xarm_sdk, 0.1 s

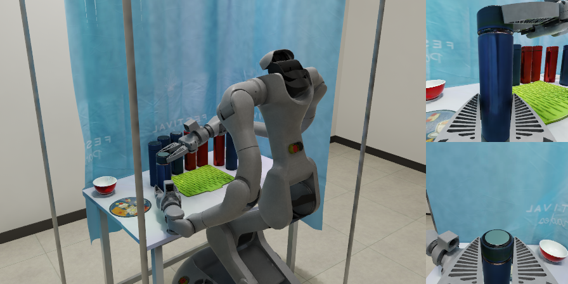R 419 236 212, -2 97 -24, 100 2 1, 65. L 415 244 70, 89 -45 -6, -45 -89 -1, 65. Camera -1006 1162 897, 72 -61 -34, -65 -76 0
right.set_servo_cartesian([419.4, 236.2, 212.0, 178.7, -76.2, 92.4])
right.set_gripper_position(459)
left.set_servo_cartesian([414.7, 244.1, 70.1, -172.5, -86.4, -34.5])
left.set_gripper_position(458)

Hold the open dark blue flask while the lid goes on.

right.set_servo_cartesian([419.4, 235.2, 204.2, 179.7, -76.0, 91.3])
right.set_gripper_position(171)
left.set_servo_cartesian([414.5, 244.0, 70.2, -173.7, -86.3, -33.3])
left.set_gripper_position(162)
